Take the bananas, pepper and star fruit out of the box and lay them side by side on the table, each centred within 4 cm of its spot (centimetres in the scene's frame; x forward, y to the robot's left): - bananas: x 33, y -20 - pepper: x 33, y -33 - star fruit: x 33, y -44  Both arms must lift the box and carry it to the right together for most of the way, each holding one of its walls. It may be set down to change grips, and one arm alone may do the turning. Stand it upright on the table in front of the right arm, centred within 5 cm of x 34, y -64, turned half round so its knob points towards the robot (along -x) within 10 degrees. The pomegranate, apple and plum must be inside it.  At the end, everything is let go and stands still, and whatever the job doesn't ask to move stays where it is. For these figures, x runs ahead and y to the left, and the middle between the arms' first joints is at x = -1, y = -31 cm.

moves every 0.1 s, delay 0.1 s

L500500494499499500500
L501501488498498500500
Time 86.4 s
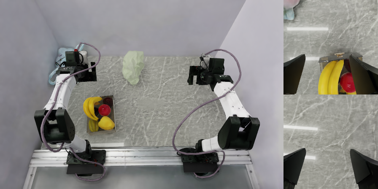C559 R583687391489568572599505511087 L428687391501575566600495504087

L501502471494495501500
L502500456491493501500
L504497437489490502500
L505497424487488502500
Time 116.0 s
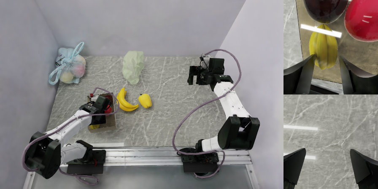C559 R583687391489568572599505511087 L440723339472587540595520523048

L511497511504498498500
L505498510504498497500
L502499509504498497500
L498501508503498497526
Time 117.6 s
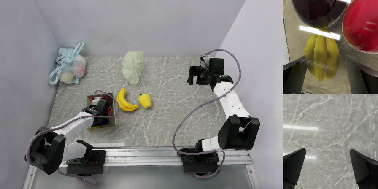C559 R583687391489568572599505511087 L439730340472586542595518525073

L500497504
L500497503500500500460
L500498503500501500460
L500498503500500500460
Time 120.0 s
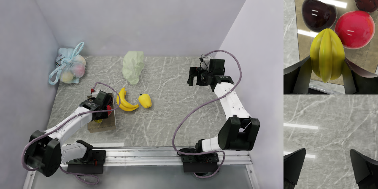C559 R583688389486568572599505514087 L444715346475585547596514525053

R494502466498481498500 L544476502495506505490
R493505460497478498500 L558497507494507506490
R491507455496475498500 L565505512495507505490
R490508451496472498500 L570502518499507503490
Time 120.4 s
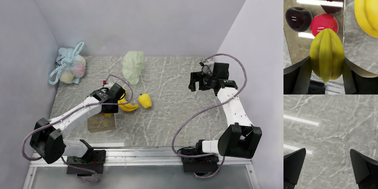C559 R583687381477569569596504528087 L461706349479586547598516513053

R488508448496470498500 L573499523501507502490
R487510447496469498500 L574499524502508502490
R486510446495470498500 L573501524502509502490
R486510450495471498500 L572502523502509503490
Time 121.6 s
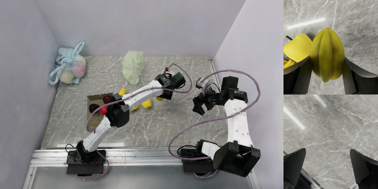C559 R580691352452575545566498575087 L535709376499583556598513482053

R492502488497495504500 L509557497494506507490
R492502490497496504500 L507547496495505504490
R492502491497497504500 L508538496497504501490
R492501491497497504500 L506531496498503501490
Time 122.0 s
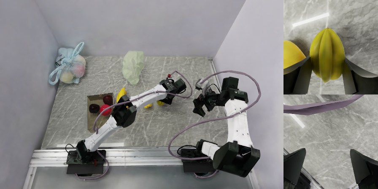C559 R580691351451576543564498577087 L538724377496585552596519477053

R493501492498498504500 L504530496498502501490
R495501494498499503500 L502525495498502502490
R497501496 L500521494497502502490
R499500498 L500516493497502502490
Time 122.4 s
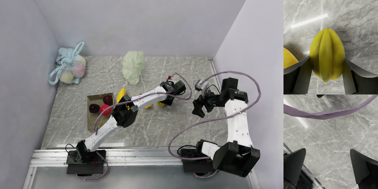C559 R578691349448575540562502578087 L539728378497585553596517476053

L499515493497502502490
L498512493497501503522
L497510493497501503522
L497508493497501503521
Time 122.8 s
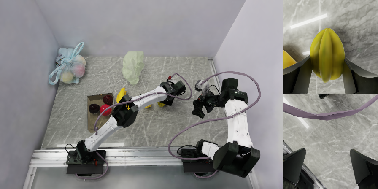C559 R578691348447575540562502578087 L539729378498585552596517476062

L498505493498501502500
L498505493498501502500
L498505493498501502500
L497505493498501502500
L498505494498501502500
L498504494
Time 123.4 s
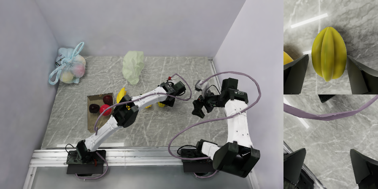C559 R578691348447575540562502578087 L539730377497586552595518476074

L500501496
L499501497
L498501498
L498500499
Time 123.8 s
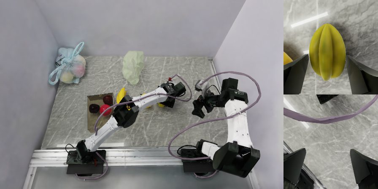C559 R578691348447575540562502578087 L539731376497586551595518475074

L498500500
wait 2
L499494497
L499489494
L499475485
L500460477
L493444471
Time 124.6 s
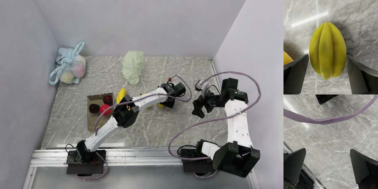C559 R578691348447575540562502578087 L538731375496587550595520474074

L488429472503498497500
R495501500500499500460 L469423487506494492460
R489501499500498500460 L447429499508491490460
R474502497500495500460 L429441509509489490460
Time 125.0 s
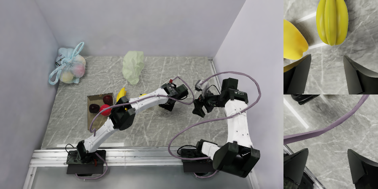C559 R578691349447575540563502578063 L533718364494588547593522471050

R460502495500492500481 L427448521512487488486
R442502492500489500486 L427456527514487487491
R432502492500488500495 L428462526514488488500
R423502493500488500500 L426471523514490490500
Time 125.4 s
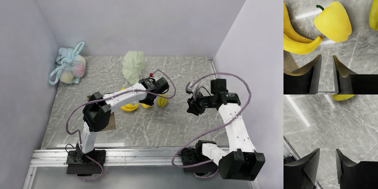C559 R564692345442575533551502586031 L507706364492586550597518483023

R421502496500490500500 L426476524515490490500
R420502499501492500500 L424483524515491491500
R419503501501493500500 L424485524515491491500
R416501503502492501500 L426486524515492491500
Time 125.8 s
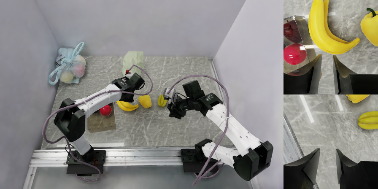C559 R539695339438577518532504595031 L479703367490583555599514497023

R413494505504491503500 L427486523515493491500
R409489507506490505500 L427486523515494492500
R407488505506489505500 L426486523515495493500
R406490502505488505500 L429490523515496494500
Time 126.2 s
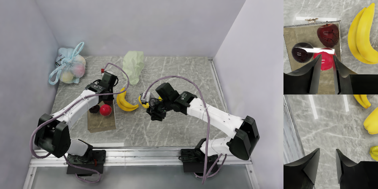C559 R515698336438578507518505598031 L452702369486579560599509511023

R406491500505487505500 L432493523514497495500
R406492497504486505500 L444499522514499496500
R407493495504485505500 L454502522513500497500
R412500494503485504500 L471501520513502497500
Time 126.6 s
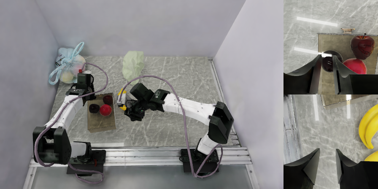C559 R487698335437578499503504600031 L428705371482576563597505522023

R420507492503485503500 L482497520512503498500
R436517490502486502500 L492492519512503499500
R448523489501487501500 L497490518510503499500
R465519490501489501500 L499491515509502499500
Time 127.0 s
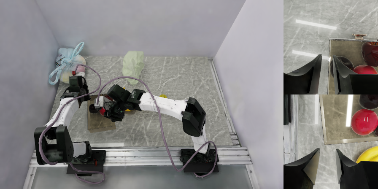C559 R464703334436576492491502600031 L422707373484573566598502522023

R473512492501491502500 L499490513507501499500
R483502493502493503500 L498491512507501500500
R486494494502495504500 L498492511506500500500
R488492495502495504500 L498492510506500500500
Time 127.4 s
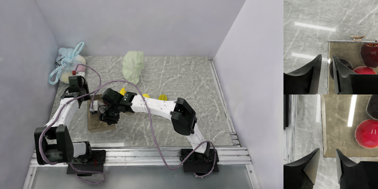C559 R458709333438578489486504599031 L422707374485572568598501520023

R488492495502496504500 L499494508504500500500
R488492495502496504500 L500497505
R489493495502496504500 L500499502
R490494495501496503500
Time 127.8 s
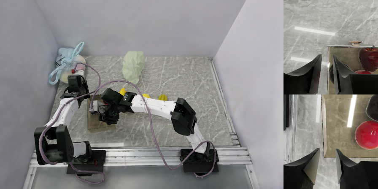C559 R458708332437577488485503599031 L422705376485569571598500520023

R493497497501497502500
R496500500
R500502501
R501502501
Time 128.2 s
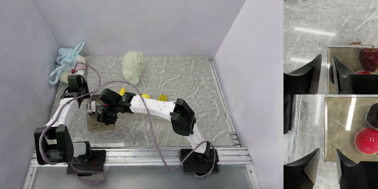C559 R455707331436576487482502598031 L422705377485568571598500520023

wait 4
R500505499 L500505499
R499509497 L500510498
R497521493 L500521498
R496533489 L500530498
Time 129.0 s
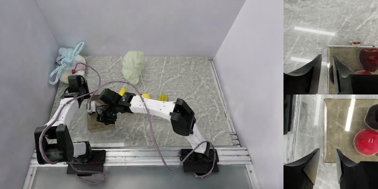C559 R454707331435575487482501598031 L422706376485569571598500520023

R497541488 L500533500
R497542491 L500529502
R499538497 L499524506504500500500
R499534501500503500500 L499521507505500500500
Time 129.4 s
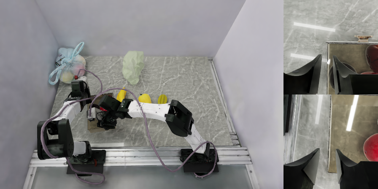C559 R454718328436576485479502598031 L422718374486572568598501520023

R499528502500503500500 L499518508505500500500
R499524502500503500500 L500515507505500500500
R500517502500503500500 L500506507505500500500
R502511501500503499500 L500500506505500500500
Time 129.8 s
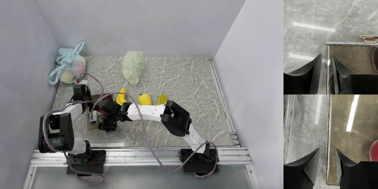C559 R453725328436575485479501598031 L422725374485572568598500520023

R502507501500503499500 L500497505504500500500
R503506501499503498500 L501498503
R502504501499503498500 L501497503
R502503501499503498500 L500496503
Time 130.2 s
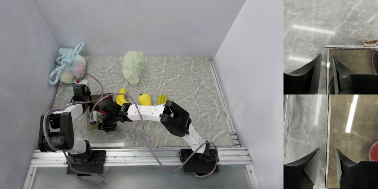C559 R453726328435574486479500598031 L422725376485570570598500520023

R502502501499503498469 L500496503501500500478
R501502501500503498469 L500496503501500500478
R501501501500503498480 L500496503501500500486
L500496503
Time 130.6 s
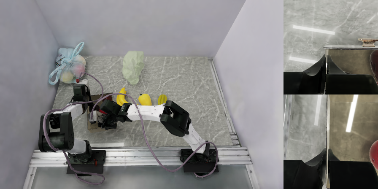C559 R453726328435575486481501598003 L421725376485569570598500520003

L501496503
R501501500 L501496503
L501496503
L500496503
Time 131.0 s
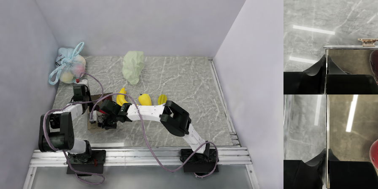C559 R453726328435575487481501598003 L421725376485569570598500520003

L499497502
L499497502
L500497502
L500497502
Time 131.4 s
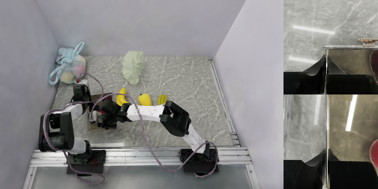C559 R453726328435575487482501598003 L421725376485569570598500520003

L500497502
L499497502
R501502500 L500497502
R501502500 L500497502
R501502500 L500497502
R501502500 L500498502
R501502500 L500497502
R501502500 L500497502
R501502500 L500498502
R501502500 L500498502
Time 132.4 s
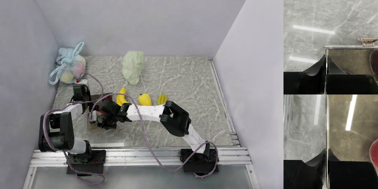C559 R453726328435575488482501598003 L421724376485570570598500520003

R501502500 L500498502
R501502500 L500498502
R501502500 L500498502
R501502500 L500498502
R501502500 L500498502
R502502500 L500498502
R501502500 L500498502
R501501499 L500498501
R502502499 L500498501
R501497499 L500495500
R500491499 L500492500500500500498
R500478499 L500479499
R500466498 L500467499
R502449497 L501450497
R506437495 L504440495
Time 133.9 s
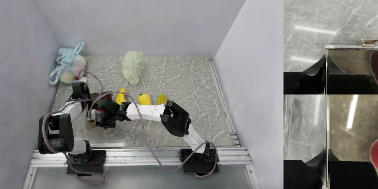C559 R451722329435575488482500598003 L420719377484569570598502520003

R521436493499501498498 L519443493499501498498
R534441491 L533451492498502497498
R555459490498503497498 L556472493497503496498
R568474490497504497498 L570488494496503496498
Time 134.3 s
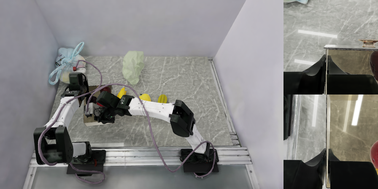C559 R454705330434574491484498599003 L425700378484567573598504518003

R577486491497504498498 L580500496496503497498
R577491494498504500498 L581503499497502498498
R575494497499504501498 L579505504498501499498
R574495497499504502498 L578505504498501499498
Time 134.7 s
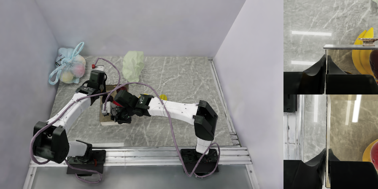C559 R477701328436577494491500600003 L451698378493569572600501508003

R573494498499504502498 L576504504499500500498
R573494498500503503498 L576503505499500500498
R573494498500503503498 L576504505500500500498
R574494498500503502498 L576504504500500500498
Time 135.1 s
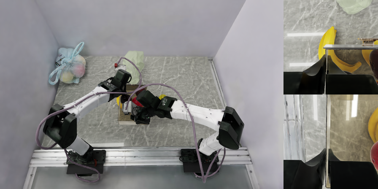C559 R500701328436576498498501600003 L478698380498569572600502501003

R574494497500503502498 L576505504500500500498
R574493496500502503498 L576505504500500501498
R571496496500502503498 L574508503500500501498
R568498494500502503498 L570511502500500501498
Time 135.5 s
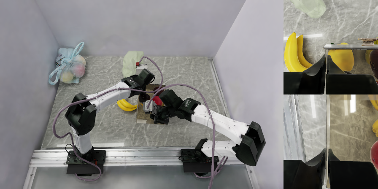C559 R524701330436577504506500600003 L506698383504569572600500494003

R560501492499501503498 L563514501499500502498
R555503491499500504498 L558516500499500503498
R551505491499499504498 L555519500499500504498
R549508490499499505498 L552522499500500504498
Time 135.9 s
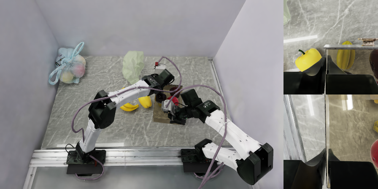C559 R545703331437577509514500599003 L530700385509569572599499488003

R542508488499498505498 L545522498500499504498
R535507487499497505498 L537521497500499505498
R521503487500496506498 L522517496499498505498
R510500488500495507498 L510514497500497506498
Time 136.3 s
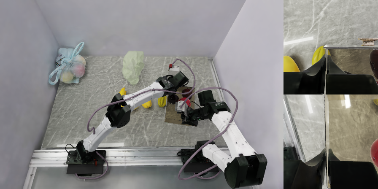C559 R561707331439578512520500598003 L549704386514568572599497484003

R498497488500494507498 L496514497499496507498
R493496489500495507498 L491512498499496506498
R491495490500496507498 L490511498500497506498
R492495491500497507498 L491510499500497505498
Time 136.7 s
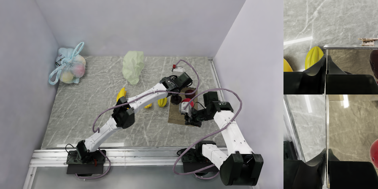C559 R564707331438578512518499598003 L552705386513569571599498484003

R492495492500497506498 L491510499500497505498
R491495492500497506498 L491510499500497505498
R491495493500497506498 L491509500500497505498
R492496494499498506498 L492508501501497505498
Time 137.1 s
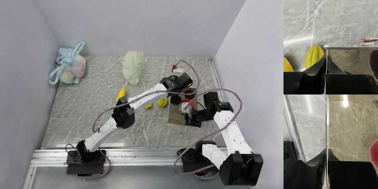C559 R564707330437577511517499599003 L551705385512570571599499485003

R493495495500498505498 L494507502501498504498
R494495497500498504498 L495506504501498503498
R495495498501498503498 L497506505
R496496500501499503498 L499505504
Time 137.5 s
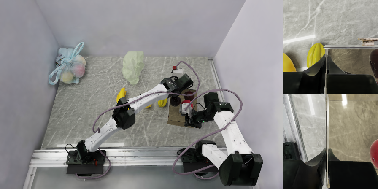C559 R564707329436576510517502599003 L550706383510570571599501485003

R497496501 L499505504
R497497502 L499504505
R497497502502498502498 L499504505
R497497502502498501498 L499504505
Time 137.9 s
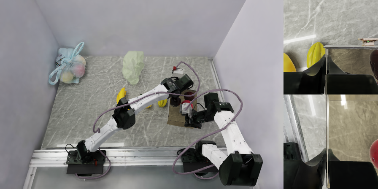C559 R563707329435576509517503598003 L551706383510570571599502485003

R497497502502499501498 L498503505
R497497502502498501498 L498503504
R497497502502498501498 L498503504
R497497502502498501498 L498503504501499500522
R497497502502499501498 L498503504501499500522
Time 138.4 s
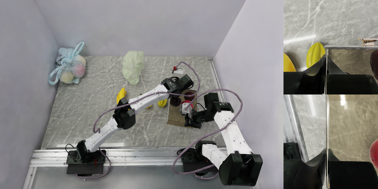C559 R563707328435575509517503598003 L551706383509570571599502485004

R498498502 L498504503500500500519
R505501506504500496498 L499504498498503501500
R506502506503500496498 L500501497498503501500
R506502505502500496498 L500498497498503501500
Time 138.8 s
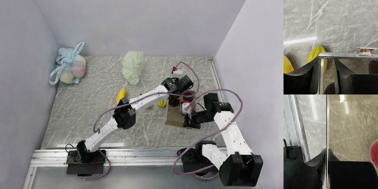C559 R561706327431572508516504599003 L550708385507568573599502489023

R506503504502500496498 L499496497497503500500
R506503504501500496498 L499492492497503500500
R506503504501500496498 L498488488498503500500
R506502503501501496498 L496476476498503500500
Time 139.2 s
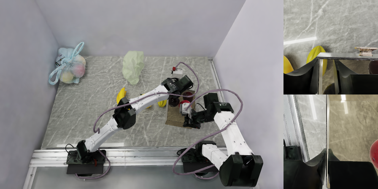C559 R561706328431572508515503599003 L550708385507568573599502489024

R505502503501501497498 L493463464498503500500
R504501504 L485452456498506499500
R504501504 L476445454498509499500
R505501506501503498498 L458452455496516499500
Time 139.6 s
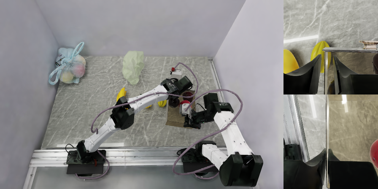C559 R562706327433574508514503599003 L546706381505569572599505488024

R506501508501504499498 L449460465496522497500
R513503513499510499498 L431472468493530499500
R521505518497516498500 L419476471493534502500
R535508529495525495500 L405483472493537508540
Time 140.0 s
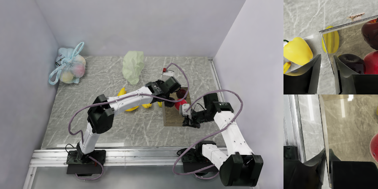C559 R560704329428569508508497600007 L535695370525569568596493472025

R547513536493532493492 L391492473494538515540
R550519543490542492487 L384501472494537521540
R542517552494546494491 L400505464492540518523
R512513552499545498500 L435502459491541510519
